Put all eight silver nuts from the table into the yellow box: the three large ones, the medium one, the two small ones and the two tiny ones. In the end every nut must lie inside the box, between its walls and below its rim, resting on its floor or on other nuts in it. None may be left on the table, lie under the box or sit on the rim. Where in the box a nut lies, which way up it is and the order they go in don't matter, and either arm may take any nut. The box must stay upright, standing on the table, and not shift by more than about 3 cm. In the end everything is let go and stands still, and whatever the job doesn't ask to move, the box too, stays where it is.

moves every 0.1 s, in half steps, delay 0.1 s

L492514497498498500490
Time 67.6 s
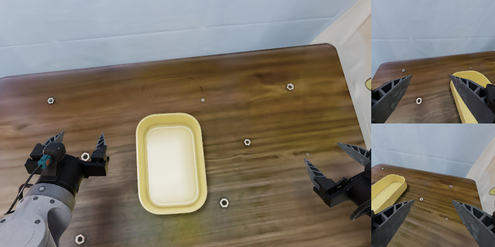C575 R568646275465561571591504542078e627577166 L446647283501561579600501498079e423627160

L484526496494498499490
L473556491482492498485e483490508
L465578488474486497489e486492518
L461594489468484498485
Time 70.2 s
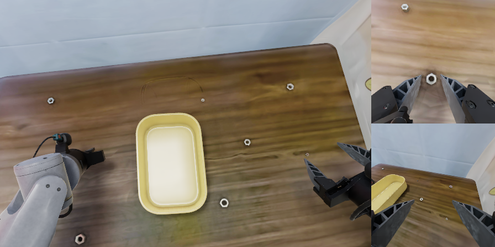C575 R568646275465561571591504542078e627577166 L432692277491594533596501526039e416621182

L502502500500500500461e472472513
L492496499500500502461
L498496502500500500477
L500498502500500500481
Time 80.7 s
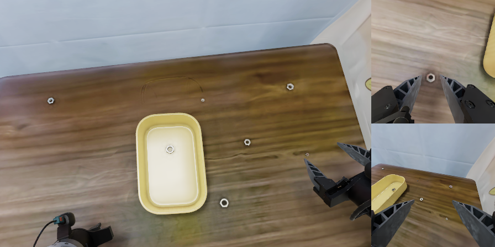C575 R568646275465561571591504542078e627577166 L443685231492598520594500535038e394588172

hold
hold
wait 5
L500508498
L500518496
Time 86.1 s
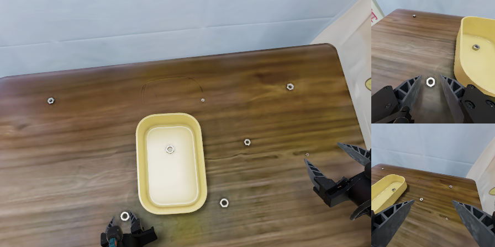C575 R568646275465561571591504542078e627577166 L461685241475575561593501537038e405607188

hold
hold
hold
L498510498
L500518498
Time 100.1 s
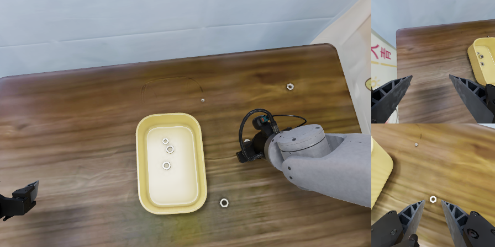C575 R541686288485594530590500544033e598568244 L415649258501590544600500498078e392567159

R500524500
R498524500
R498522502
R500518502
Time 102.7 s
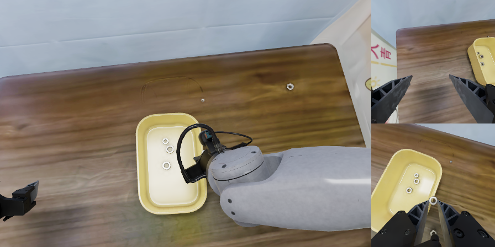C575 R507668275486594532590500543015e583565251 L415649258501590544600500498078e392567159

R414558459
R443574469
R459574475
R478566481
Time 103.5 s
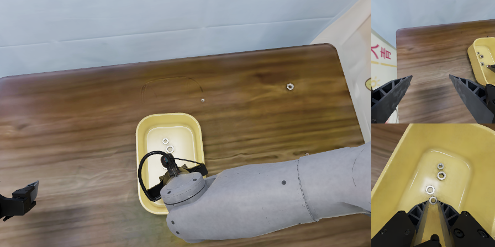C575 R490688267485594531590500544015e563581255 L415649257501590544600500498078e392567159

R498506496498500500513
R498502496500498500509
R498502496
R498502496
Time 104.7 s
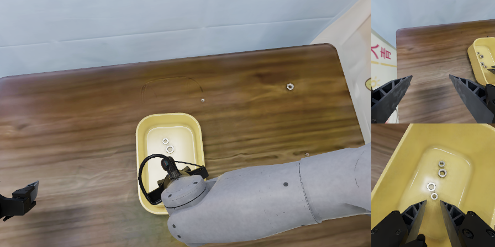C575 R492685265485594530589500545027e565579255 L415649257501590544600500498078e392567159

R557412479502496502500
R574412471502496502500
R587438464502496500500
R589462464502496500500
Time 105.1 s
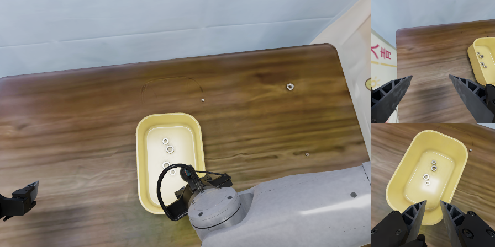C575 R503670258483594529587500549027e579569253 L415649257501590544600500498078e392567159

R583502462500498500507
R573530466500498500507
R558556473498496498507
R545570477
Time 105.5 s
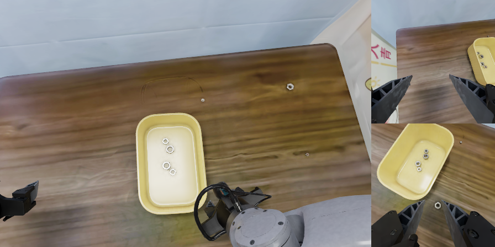C575 R519673250481594530585500553035e593567247 L415649257501590544600500498078e392567159

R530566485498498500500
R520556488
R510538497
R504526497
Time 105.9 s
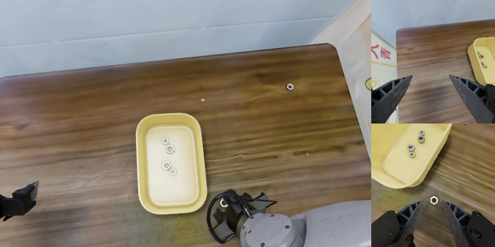C575 R523684248481594529584500554036e594573247 L415649257501590544600500498078e392567159

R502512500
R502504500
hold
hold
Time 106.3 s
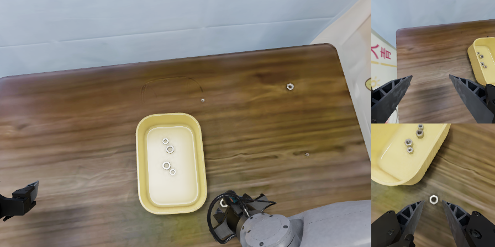C575 R523685248481594529584500554036e593574247 L415649257501590544600500498078e392567159

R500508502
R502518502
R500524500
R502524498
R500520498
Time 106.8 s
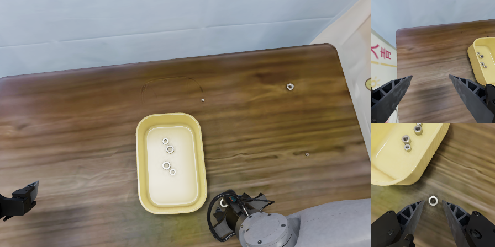C575 R524689248481594529584500554036e592576247 L415649257501590544600500498078e392567159

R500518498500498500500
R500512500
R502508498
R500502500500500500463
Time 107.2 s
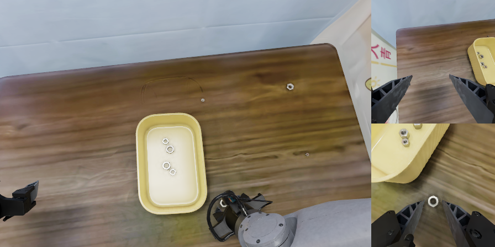C575 R524692248481594529584500555036e591578247 L415649257501590544600500498078e392567159

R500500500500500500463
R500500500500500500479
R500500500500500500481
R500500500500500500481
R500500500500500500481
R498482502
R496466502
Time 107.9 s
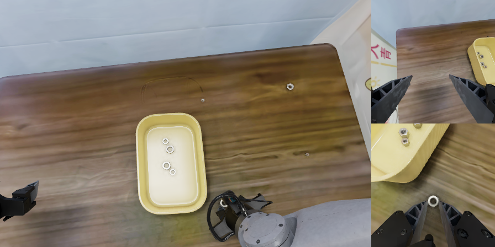C575 R524691248481594528583500555020e592577247 L415649257501590544600500498078e392567159

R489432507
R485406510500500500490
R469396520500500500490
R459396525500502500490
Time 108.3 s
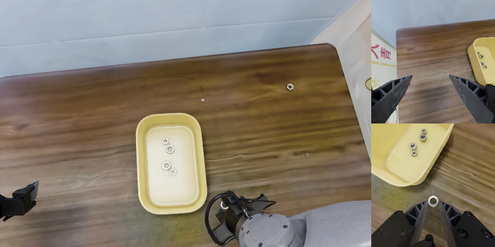C575 R521676248483595526584500555020e593570247 L415649257501590544600500498078e392567159

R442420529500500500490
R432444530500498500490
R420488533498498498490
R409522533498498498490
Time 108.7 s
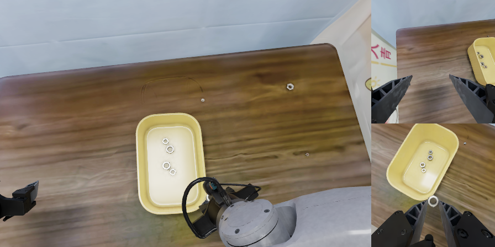C575 R511665253484596524584500554020e588565249 L415649257501590544600500498078e392567159

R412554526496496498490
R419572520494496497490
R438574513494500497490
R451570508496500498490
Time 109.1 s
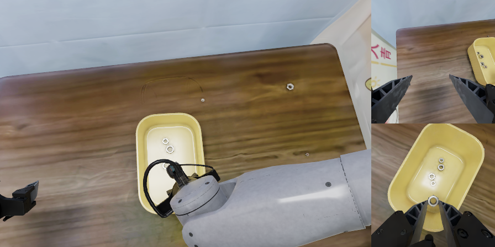C575 R494678259486597522584500554020e570573255 L415649257501590544600500498078e392567159

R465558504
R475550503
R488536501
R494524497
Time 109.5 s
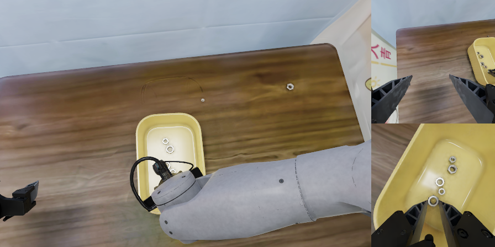C575 R488688261486597521584500554020e562580255 L415649257501590544600500498078e392567159

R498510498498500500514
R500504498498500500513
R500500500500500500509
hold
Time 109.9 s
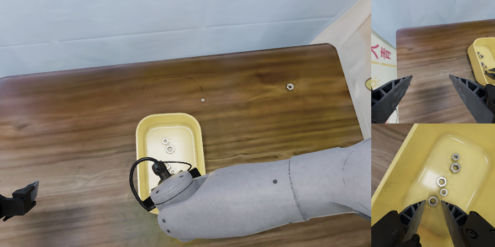C575 R488689261487597520584500555031e561581255 L415649257501590544600500498078e392567159

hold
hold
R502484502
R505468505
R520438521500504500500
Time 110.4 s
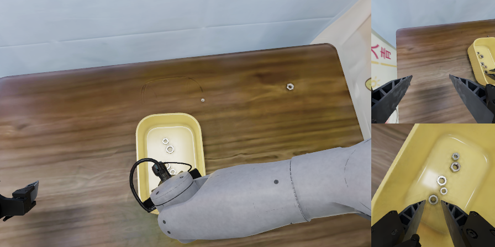C575 R488687260487597520584500555031e563579255 L415649257501590544600500498078e392567159

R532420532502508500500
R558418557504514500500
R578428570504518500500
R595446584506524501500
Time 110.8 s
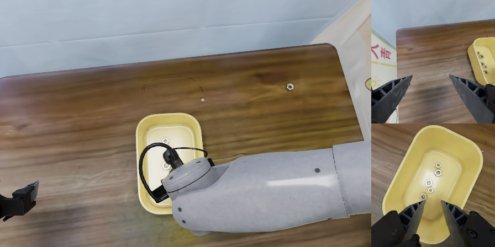C575 R499672268489597521588499548031e574571254 L415649257501590544600500498078e392567159

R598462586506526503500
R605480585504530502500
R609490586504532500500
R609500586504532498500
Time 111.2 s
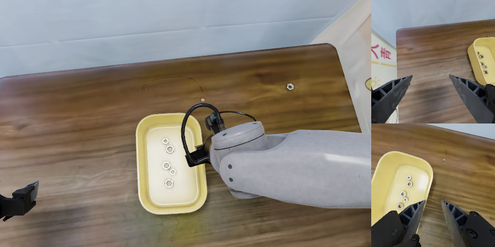C575 R519667285492596526595500530031e589566249 L415649257501590544600500498078e392567159

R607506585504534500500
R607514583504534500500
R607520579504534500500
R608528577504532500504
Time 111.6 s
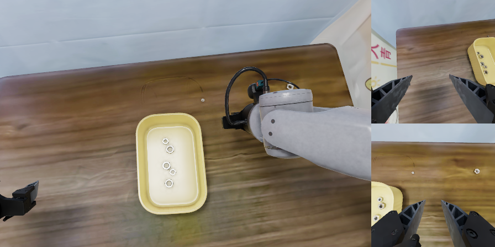C575 R537669300497595530599500510031e596567246 L415649257501590544600500498078e392567159

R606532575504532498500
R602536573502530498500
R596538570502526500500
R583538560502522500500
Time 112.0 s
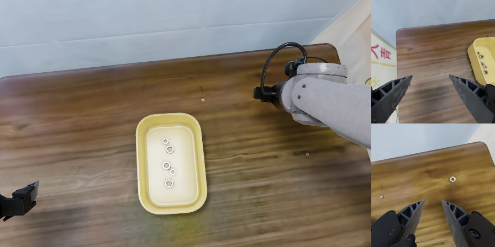C575 R560676318504594533599500486035e597572245 L415649257501590544600500498078e392567159

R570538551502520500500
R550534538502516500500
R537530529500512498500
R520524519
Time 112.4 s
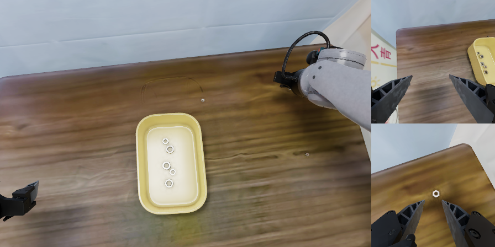C575 R571682326508594533597500475035e594577246 L415649257501590544600500498078e392567159

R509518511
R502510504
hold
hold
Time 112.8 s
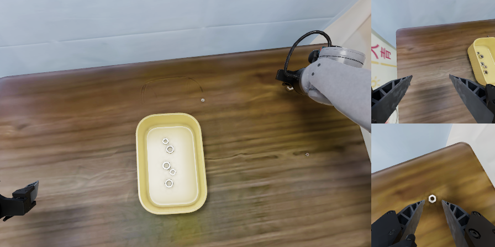C575 R573685328509594533597499474035e591580247 L415649257501590544600500498078e392567159

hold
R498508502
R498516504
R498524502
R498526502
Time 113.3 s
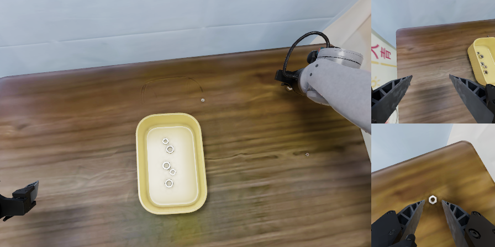C575 R573688328509594533597500474035e590581247 L415649257501590544600500498078e392567159

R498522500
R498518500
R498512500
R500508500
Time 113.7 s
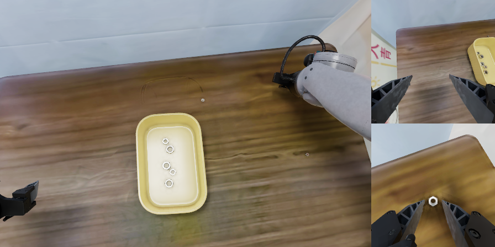C575 R573692328509594533597499474035e588584248 L415649257501590544600500498078e392567159

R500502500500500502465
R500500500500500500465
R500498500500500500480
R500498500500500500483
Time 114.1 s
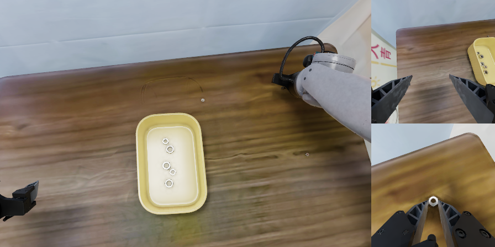C575 R573692328509594533597500474018e588584248 L415649257501590544600500498078e392567159

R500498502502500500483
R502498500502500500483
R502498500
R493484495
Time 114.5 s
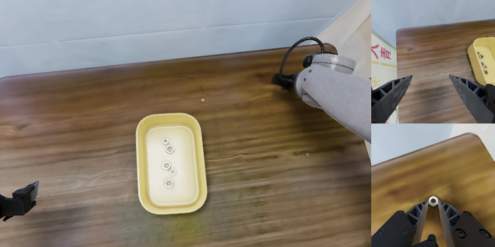C575 R573692328509594533597500474018e589583248 L415649257501590544600500498078e392567159

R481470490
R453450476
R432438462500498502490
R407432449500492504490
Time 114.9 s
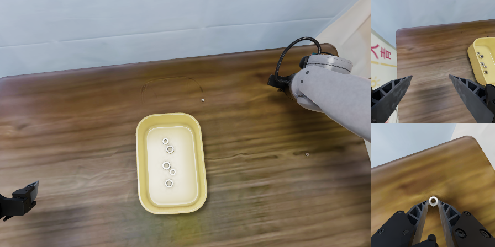C575 R567686324510594532597499474018e591579247 L415649257501590544600500498078e392567159

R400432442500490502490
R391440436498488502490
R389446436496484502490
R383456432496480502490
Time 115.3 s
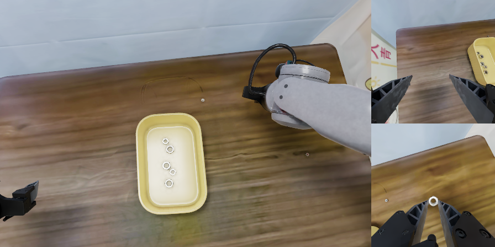C575 R544672309507595530598499482018e592572247 L415649257501590544600500498078e392567159

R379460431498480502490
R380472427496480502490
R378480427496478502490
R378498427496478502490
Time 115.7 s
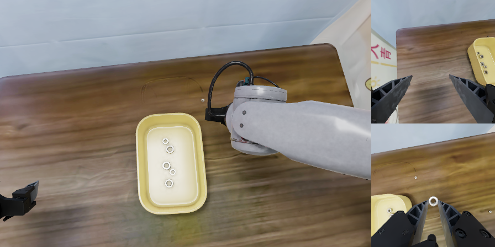C575 R524667297503596529600499494018e586570250 L415649257501590544600500498078e392567159

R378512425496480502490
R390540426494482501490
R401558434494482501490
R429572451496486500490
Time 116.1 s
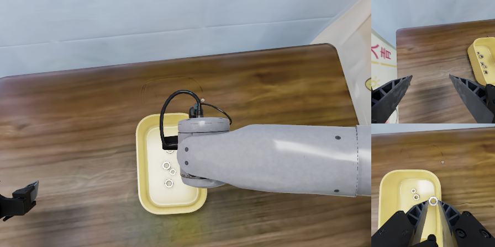C575 R499672282498597525600500508018e571575254 L415649257501590544600500498078e392567159

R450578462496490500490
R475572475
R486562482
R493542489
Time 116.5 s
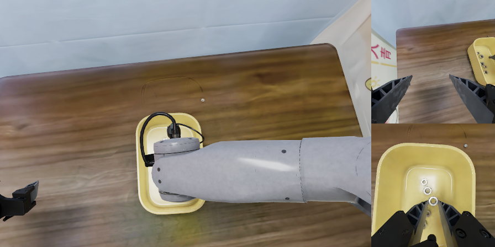C575 R492684278497597524599500512018e563582254 L415649257501590544600500498078e392567159

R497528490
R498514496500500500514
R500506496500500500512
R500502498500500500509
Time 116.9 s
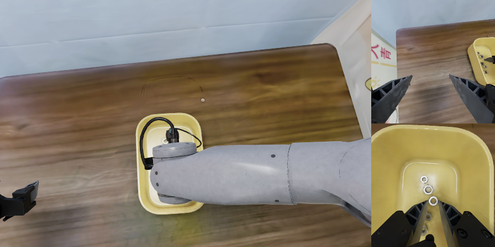C575 R492689277497597524599500512028e561585254 L415649257501590544600500498078e392567159

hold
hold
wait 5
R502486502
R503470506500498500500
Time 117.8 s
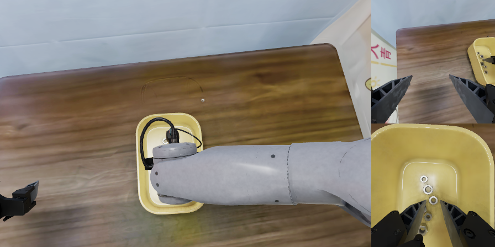C575 R492689277497597523599500512028e561584254 L415649257501590544600500498078e392567159

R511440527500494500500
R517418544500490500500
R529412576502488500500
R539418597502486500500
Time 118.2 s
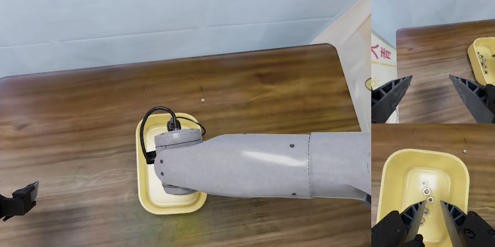C575 R495676283496598521598500521028e566577255 L415649257501590544600500498078e392567159

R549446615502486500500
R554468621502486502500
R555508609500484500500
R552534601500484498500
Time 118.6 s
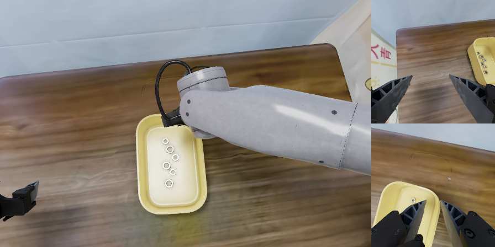C575 R504669306491597521594501535028e569573255 L415649257501590544600500498078e392567159

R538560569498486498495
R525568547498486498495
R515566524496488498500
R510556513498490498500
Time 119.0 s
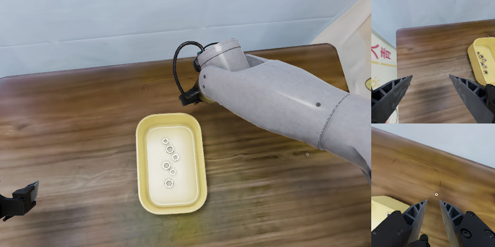C575 R510680317490598519590500544024e564579255 L415649257501590544600500498078e392567159

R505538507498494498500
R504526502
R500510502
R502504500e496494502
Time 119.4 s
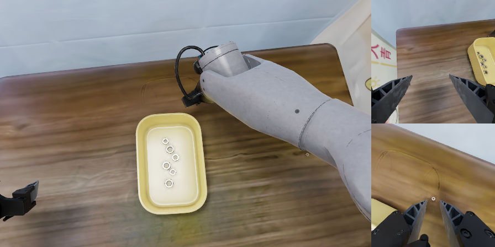C575 R510687318490598518588500548024e560584254 L415649257501590544600500498078e392567159

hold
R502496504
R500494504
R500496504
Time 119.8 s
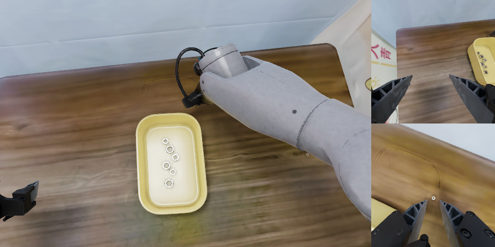C575 R511688318491598518588500548024e559584254 L415649257501590544600500498078e392567159

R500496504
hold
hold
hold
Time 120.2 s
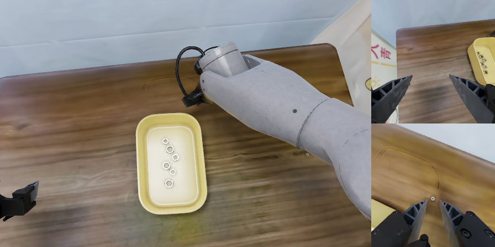C575 R511687318491598518588500547024e559584254 L415649257501590544600500498078e392567159

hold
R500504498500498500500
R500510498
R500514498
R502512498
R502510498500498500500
